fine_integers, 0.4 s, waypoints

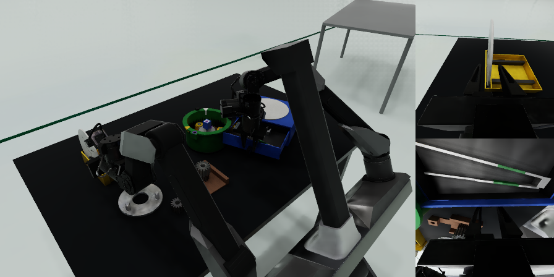R 293 -48 73, 2 -7 -100, -93 -37 0, 28. L 543 387 115, 97 3 -26, 3 -100 1, 33. Camera -218 593 694, 61 -53 -59, -66 -75 0
29324,-4779,7315,25638,-17394,830,2780,54276,38716,11534,-24758,-488,-19073,3303

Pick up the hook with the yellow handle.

28851,-4803,10700,28032,-14197,1027,2802,54291,38732,11593,-24723,-484,-19094,4397
